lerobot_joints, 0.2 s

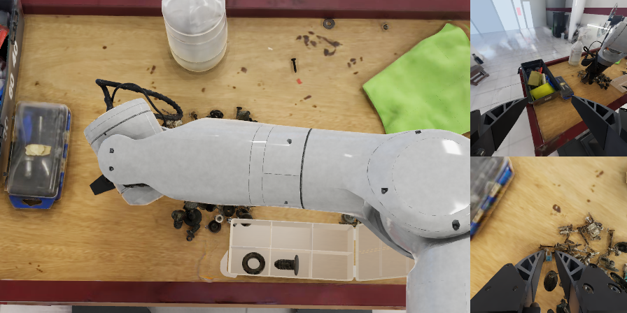R joints -11 -85 -13 -83 145 35 -63, 384 112 12, 18 10 -98, 52 -85 0, 18. L joints 130 -62 -167 -128 -15 49 -82, 259 414 233, 75 -30 -59, -39 -92 -2, 90. Camera 162 -24 918, 26 0 -96, 2 -100 0
{"right_j1.pos": -10.8, "right_j2.pos": -84.6, "right_j3.pos": -13.3, "right_j4.pos": -83.0, "right_j5.pos": 145.1, "right_j6.pos": 34.8, "right_j7.pos": -63.1, "right_grip.pos": 20, "left_j1.pos": 130.0, "left_j2.pos": -62.4, "left_j3.pos": -167.2, "left_j4.pos": -128.5, "left_j5.pos": -15.4, "left_j6.pos": 48.9, "left_j7.pos": -82.5, "left_grip.pos": 100}

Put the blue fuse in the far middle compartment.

{"right_j1.pos": -10.8, "right_j2.pos": -84.7, "right_j3.pos": -13.3, "right_j4.pos": -83.0, "right_j5.pos": 145.1, "right_j6.pos": 34.8, "right_j7.pos": -63.1, "right_grip.pos": 0, "left_j1.pos": 130.0, "left_j2.pos": -62.4, "left_j3.pos": -167.2, "left_j4.pos": -128.5, "left_j5.pos": -15.4, "left_j6.pos": 48.9, "left_j7.pos": -82.5, "left_grip.pos": 100}
